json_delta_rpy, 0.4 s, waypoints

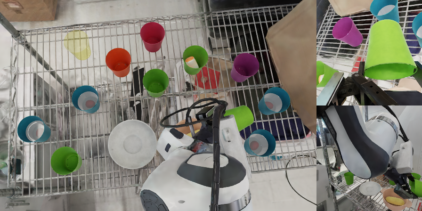R 659 -185 124, 50 -56 -66, -87 -27 -42, 74. Camera 531 -2 855, 25 -2 -97, -8 -100 0

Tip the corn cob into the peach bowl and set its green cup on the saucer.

{"arm": {"position": {"x": 4.1, "y": 9.2, "z": 17.1}, "rotation": {"roll": 21.0, "pitch": 5.9, "yaw": 1.0}, "grip": 0.39}}
